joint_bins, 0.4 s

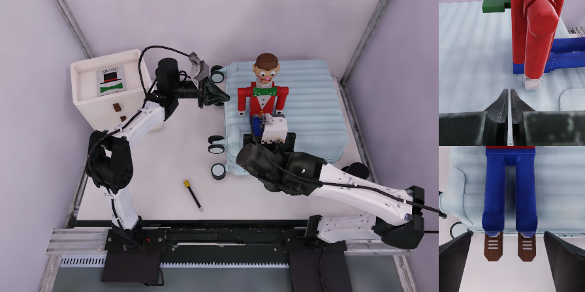R joints 69 65 70 -57 57 46, 205 -126 291, 91 2 -42, 2 -100 0, 84. L joints -21 108 86 14 68 6, 396 -14 306, 2 -100 -4, -100 -2 -1, 0. Camera -198 -24 971, 52 4 -85, 1 -100 -4

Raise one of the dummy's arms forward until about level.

128 128 128 128 128 128 255 128 128 128 128 128 128 0
